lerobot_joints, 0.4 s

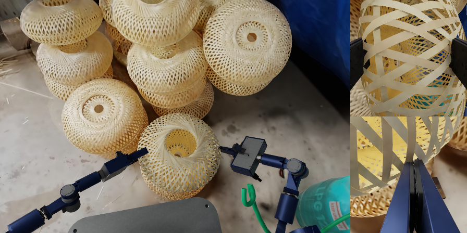R joints -105 72 128 -105 71 91 -70, 402 -368 242, 48 57 -66, 73 -68 -6, 0. L joints -101 -73 157 -81 49 -6 -147, 429 -20 261, 39 -87 -30, 0 -32 95, 72. Camera 160 -29 1270, 38 -14 -91, -17 -98 8
{"right_j1.pos": -105.3, "right_j2.pos": 72.3, "right_j3.pos": 128.0, "right_j4.pos": -104.7, "right_j5.pos": 71.3, "right_j6.pos": 90.8, "right_j7.pos": -70.3, "right_grip.pos": 0, "left_j1.pos": -100.7, "left_j2.pos": -72.9, "left_j3.pos": 156.7, "left_j4.pos": -81.1, "left_j5.pos": 49.4, "left_j6.pos": -5.6, "left_j7.pos": -147.4, "left_grip.pos": 84}

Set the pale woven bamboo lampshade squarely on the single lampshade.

{"right_j1.pos": -107.9, "right_j2.pos": 73.7, "right_j3.pos": 128.4, "right_j4.pos": -101.8, "right_j5.pos": 74.0, "right_j6.pos": 88.1, "right_j7.pos": -77.1, "right_grip.pos": 0, "left_j1.pos": -96.8, "left_j2.pos": -74.9, "left_j3.pos": 153.4, "left_j4.pos": -79.9, "left_j5.pos": 51.2, "left_j6.pos": -7.5, "left_j7.pos": -143.2, "left_grip.pos": 83}
